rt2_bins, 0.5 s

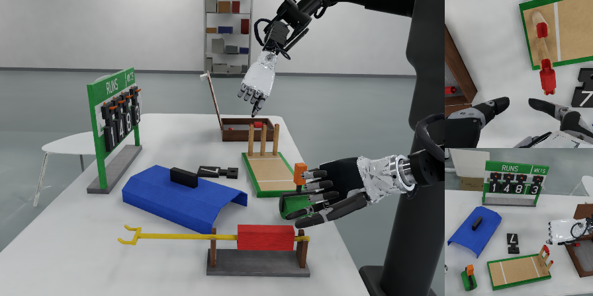R 432 -106 128, 22 -7 -97, 3 100 -7, 20, tips -1 107 196, -2 160 204, -11 117 143, -31 122 144, -48 130 145. L 355 354 83, 79 32 -52, 9 -90 -42, 69, tips 25 85 198, 27 179 208, 31 119 145, 49 121 142, 66 128 140. Camera 427 808 370, 10 -93 -36, -99 -11 1

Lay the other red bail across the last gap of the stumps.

0 139 96 122 143 122 59 182 128 128 128 128 128 128 128 128 128 128 128 128 128 128 128 128 128 128 128 128 128 63 128 128 128 128 128 128 128 128 128 128 128 128 128 128 128
